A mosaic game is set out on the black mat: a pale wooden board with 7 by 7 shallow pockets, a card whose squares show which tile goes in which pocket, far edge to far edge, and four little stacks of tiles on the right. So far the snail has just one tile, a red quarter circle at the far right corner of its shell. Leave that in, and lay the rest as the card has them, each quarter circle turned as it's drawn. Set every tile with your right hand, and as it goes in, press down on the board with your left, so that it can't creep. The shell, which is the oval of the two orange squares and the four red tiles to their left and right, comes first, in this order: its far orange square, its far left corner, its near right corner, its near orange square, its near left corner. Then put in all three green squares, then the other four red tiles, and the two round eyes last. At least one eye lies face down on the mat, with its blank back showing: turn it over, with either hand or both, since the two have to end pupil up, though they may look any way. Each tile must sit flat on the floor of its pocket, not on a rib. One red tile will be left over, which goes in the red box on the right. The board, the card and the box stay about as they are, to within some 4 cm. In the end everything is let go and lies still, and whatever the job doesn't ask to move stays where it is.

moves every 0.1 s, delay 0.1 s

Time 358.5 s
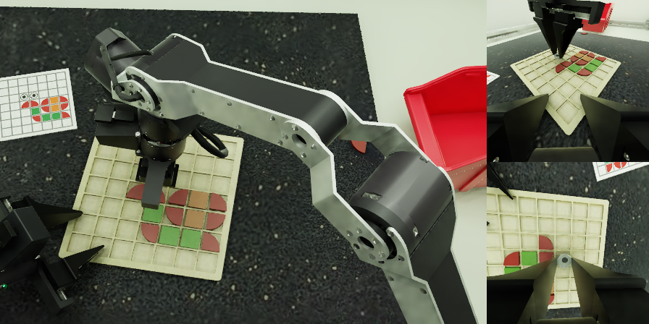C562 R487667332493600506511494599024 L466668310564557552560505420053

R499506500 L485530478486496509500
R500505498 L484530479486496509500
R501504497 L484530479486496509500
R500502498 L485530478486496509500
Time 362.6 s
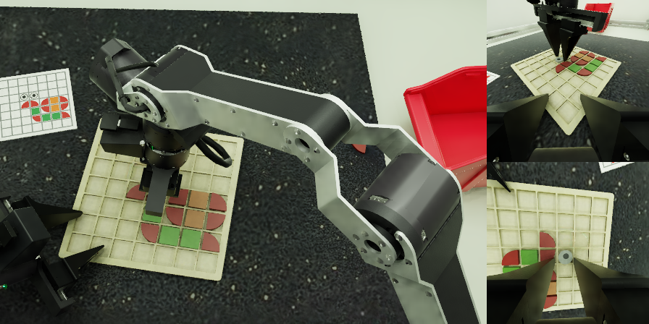C562 R488668331493600507513494599031 L466668310563558552561505421053

R500490502500507509500 L500499501488497509500
R505489501499510511500 L501491501491497507500
R505485500498513514500 L500484500494498505500
R507482501497513516500 L496483502497501507490
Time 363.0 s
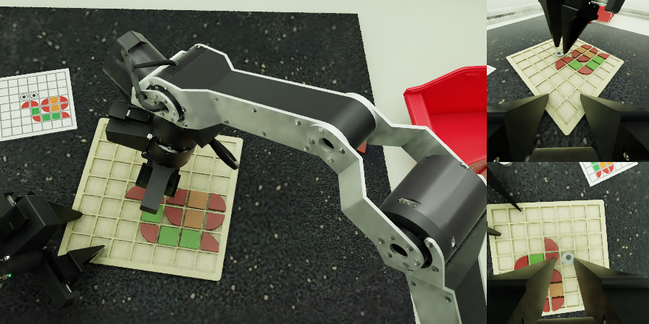C562 R487665330480598505525500597031 L465668309557569545562499422053

R507480501497513516500 L492484506497502510490
R509481500496514515500 L485482510496503513494
R508482499496513515500 L478482510495503514500
R509482499495512516500 L474484513495503515500
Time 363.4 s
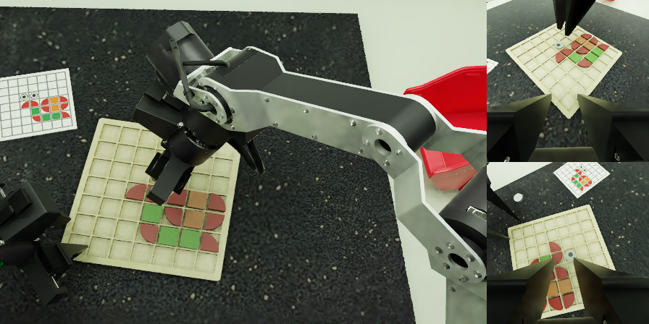C562 R488659328460592503540515590031 L460665308546582534559500419043

R509483499495512516500 L473487512494503515500
R508489501497508509500 L472491511493503514500
R506494501500503502500 L472495510492503514500
R502497502 L482497508495501509500
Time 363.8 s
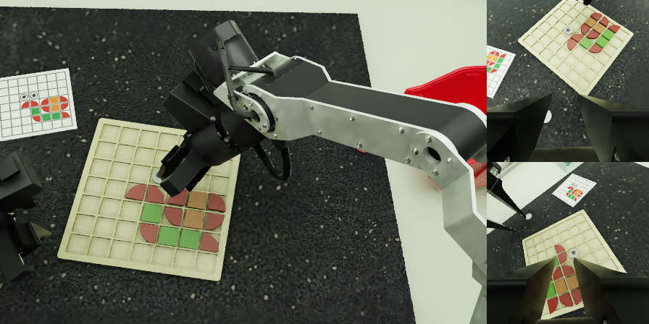C562 R490655328446584502547528583031 L449661310530593523554504416043

R502498502 L486500506496501508500
R502499502 L484503503495502509500
R502499502 L484503504494502509500
R501499502 L489502504496501506500
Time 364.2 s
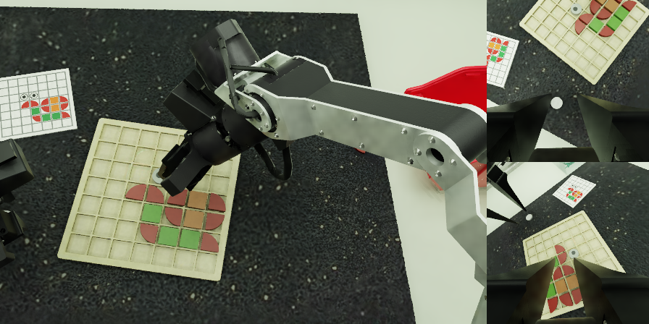C562 R490655328446584502547528583031 L443661312519597515551504414043

R501499501 L492503503496502506500
L492504501495503508500
L493504501494503509500
L496503502495502507500
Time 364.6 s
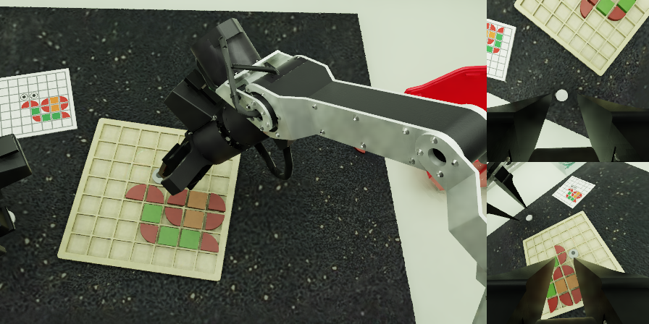C562 R491654328446584502548528583031 L439663312510599508549502413043

L499505502496502506500
L499507501496502506500
L500507499496502506500
L500504499497501503500
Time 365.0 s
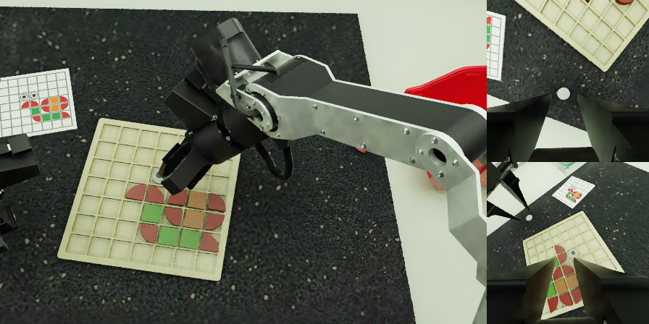C562 R491654328446584503548528583031 L438665313502600502546501411043

hold
hold
hold
hold
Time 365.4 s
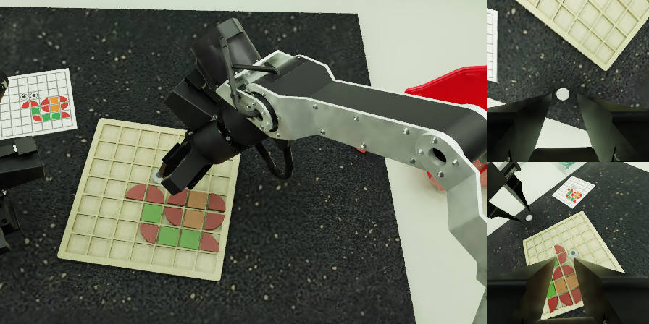C562 R491654328446584503548528583031 L438665312501600500545500410043

R500498500498502503508 L498507501
R501496499496505507508 L495515502
R503494499496506509500 L496516502
R504493498495506509500 L497514499
R504492497495506510500 L499507499500500500473
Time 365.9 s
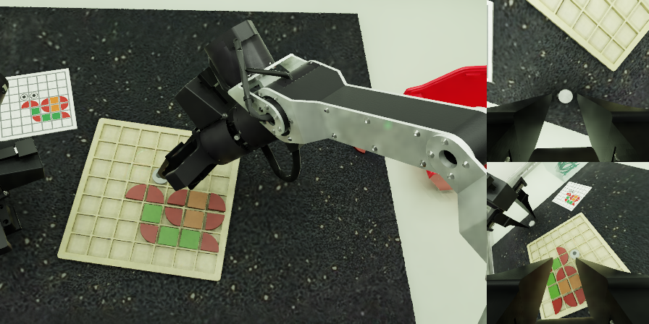C562 R491653328439579502550537578038 L437669313501600501545500411043

R504491497495506510500 L500503500500500500473
R505492496494505509500 L500495499500501500485
R504491497494505509500 L500489499500501500494
R504492498494506510500 L503485500500502494494
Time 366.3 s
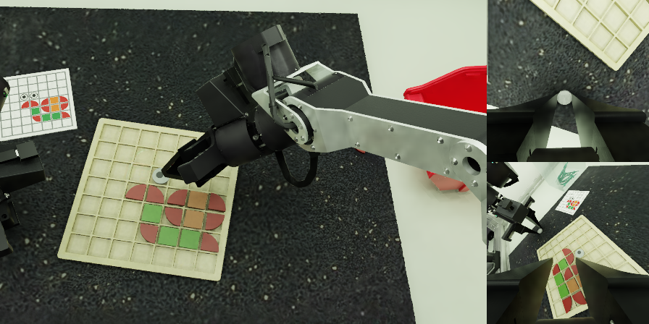C562 R492650326430571500551550570038 L437670313501600499545499411023

R505492497494505510500 L507483503502504487494
R506493496494505509500 L511478503502504483504
R506493496494505509500 L515475502502504482500
R505493496494504509500 L519473503503504482500
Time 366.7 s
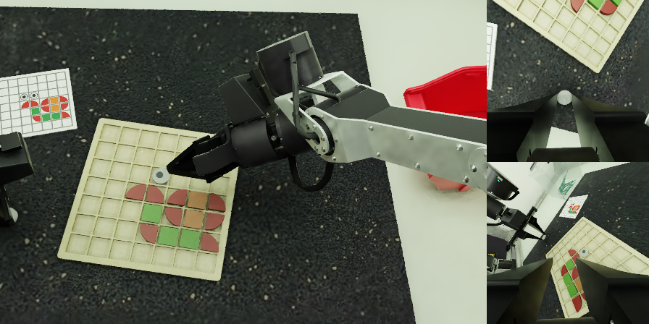C562 R494647325421561500549563560038 L441663312519598499539492408023

R505493496493504509500 L520474503503504482500
R505493496493504510500 L522476503503504482500
R506494496493504510500 L523478503503504482500
R507495495493504509500 L524479502504504482500
